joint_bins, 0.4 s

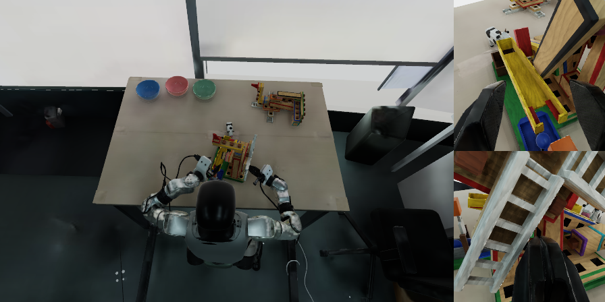R joints -14 -45 19 11 47 -16 48, 308 -115 101, 55 84 0, 84 -55 -1, 0. L joints -32 49 -20 -42 -75 48 33, 301 37 152, 78 -54 -32, -57 -82 0, 53. Camera -180 -18 1139, 48 0 -88, 4 -100 2

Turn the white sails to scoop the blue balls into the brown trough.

128 128 128 128 128 128 128 0 143 158 138 186 174 90 4 167
